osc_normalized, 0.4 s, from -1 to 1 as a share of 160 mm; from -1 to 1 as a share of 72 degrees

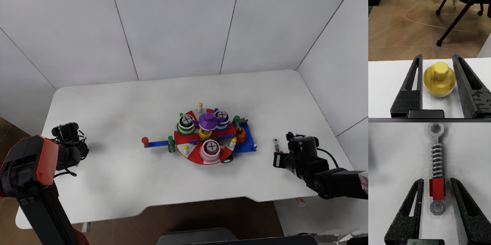R 292 -318 27, 60 -12 -79, -19 -98 0, 26. L 361 574 27, 2 97 -25, 100 -2 0, 31. Camera 73 61 688, 51 -5 -86, -9 -100 0

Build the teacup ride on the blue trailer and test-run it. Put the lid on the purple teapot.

[0.001, -0.001, 0.002, 0.000, -0.002, 0.003, 1.00, 0.000, 0.001, -0.002, -0.001, -0.002, 0.005, 1.00]
